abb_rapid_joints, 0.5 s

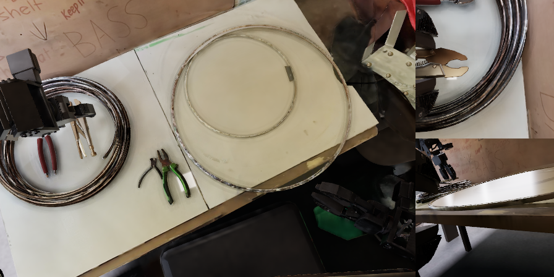R joints 66 -33 -16 -109 -106 34 34, 150 -245 25, 75 60 -27, -33 -2 -94, 46. L joints -66 42 -58 -65 113 68 48, 559 292 70, 27 -2 -96, -1 -100 2, 42. Camera 212 40 764, 23 -8 -97, -35 -94 -1
T_ROB_R: MoveAbsJ [66.3,-33.2,-15.8,-109.3,-106.4,33.9,34.4], vmax, fine, tool0;
T_ROB_R: g_MoveTo 45.8;
T_ROB_L: MoveAbsJ [-66.2,41.9,-57.7,-64.8,112.7,67.9,48.3], vmax, fine, tool0;
T_ROB_L: g_MoveTo 41.9;

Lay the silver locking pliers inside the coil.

T_ROB_R: MoveAbsJ [66.3,-33.1,-15.7,-109.0,-106.3,33.8,34.1], vmax, fine, tool0;
T_ROB_L: MoveAbsJ [-65.8,38.5,-62.4,-56.4,98.5,64.4,32.9], vmax, fine, tool0;
T_ROB_L: g_MoveTo 0.0;
